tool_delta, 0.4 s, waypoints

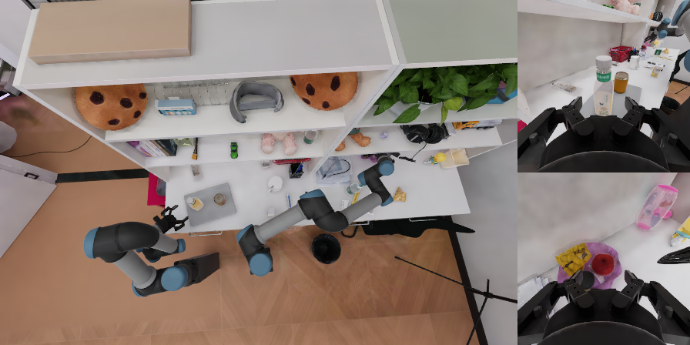R 792 1423 533, 36 74 57, 85 0 -53, 85. L -448 1394 161, 64 40 66, 72 0 -70, 85. Camera 1553, 0 96 28, 100 0 0

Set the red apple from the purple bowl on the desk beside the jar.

R502501517499499502500 L500500500500500500501
